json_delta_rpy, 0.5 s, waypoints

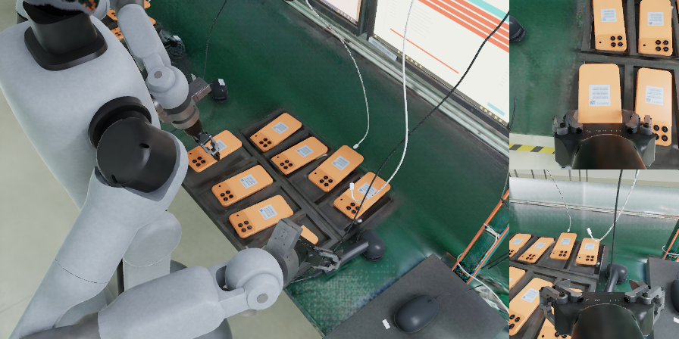R 302 -337 177, 79 21 -58, 27 -96 1, 102. L 278 105 70, 33 2 -94, 10 -99 1, 77. Camera -135 -705 1063, 37 53 -77, 82 -57 0

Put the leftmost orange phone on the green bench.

{"left": {"position": {"x": 13.4, "y": 0.7, "z": 14.1}, "rotation": {"roll": -0.6, "pitch": -0.9, "yaw": -0.1}, "grip": 0.35}}
